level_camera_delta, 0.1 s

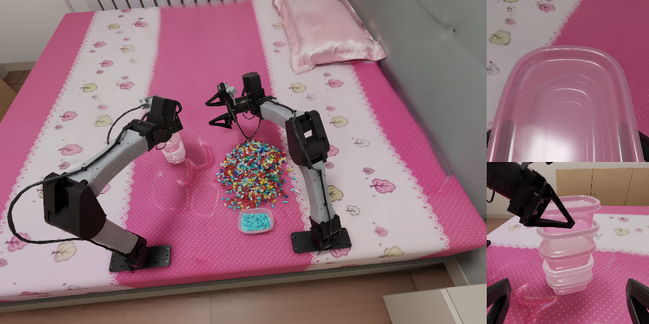R -132 640 620, -97 11 -21, -22 1 98, 97. L -310 638 569, -35 60 72, 90 1 43, 87. Camera 919, -1 85 53, 100 2 0

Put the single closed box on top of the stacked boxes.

R500500500500500500501 L500500500500500500511
